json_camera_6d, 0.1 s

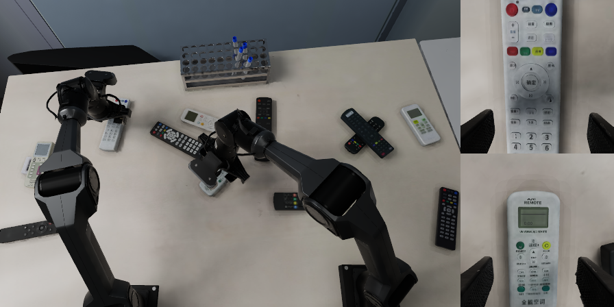R -30 45 881, -15 48 87, -71 -67 24, 67. L -346 -102 965, 8 25 97, 99 12 -11, 66. Camera 886, -4 -40 -92
{"right": {"position": [-0.030, 0.045, 0.881], "rotation": [-0.693, 0.573, -0.438, -0.705, -0.666, 0.244], "gripper": 0.067}, "left": {"position": [-0.346, -0.102, 0.965], "rotation": [0.140, -0.962, 0.234, 0.987, 0.117, -0.110], "gripper": 0.066}}

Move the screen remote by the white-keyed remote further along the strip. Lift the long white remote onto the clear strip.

{"right": {"position": [-0.028, 0.042, 0.880], "rotation": [-0.687, 0.589, -0.426, -0.713, -0.660, 0.237], "gripper": 0.068}, "left": {"position": [-0.355, -0.104, 0.962], "rotation": [0.125, -0.966, 0.227, 0.990, 0.108, -0.086], "gripper": 0.066}}
